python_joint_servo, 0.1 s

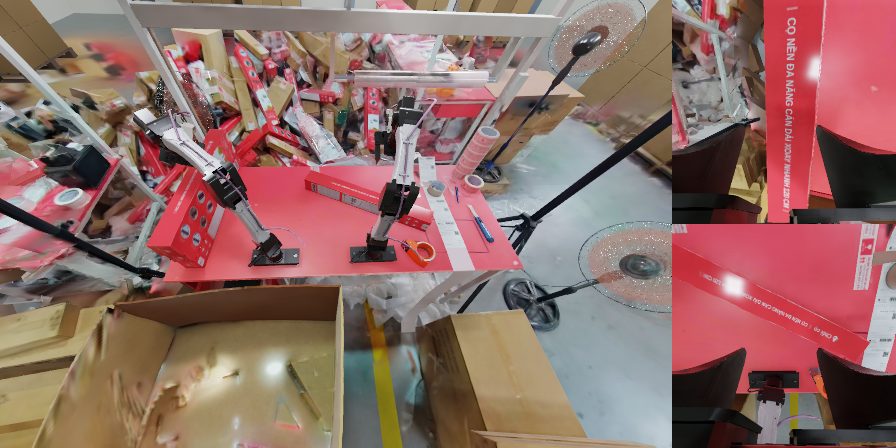R joints -12 85 111 -86 -6 -9, 276 -266 325, 50 0 -86, -2 -100 -1, 87. L joints 52 109 128 -75 18 53, 288 549 299, 57 22 -79, -2 -96 -29, 87. Camera -415 1 902, 55 -6 -83, -5 -100 3
right.servo_j([-0.209, 1.476, 1.931, -1.506, -0.099, -0.161])
right.gripper.move(0.087)
left.servo_j([0.911, 1.907, 2.228, -1.307, 0.321, 0.929])
left.gripper.move(0.087)

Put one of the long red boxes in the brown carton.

left.servo_j([0.925, 1.903, 2.182, -1.274, 0.357, 0.944])
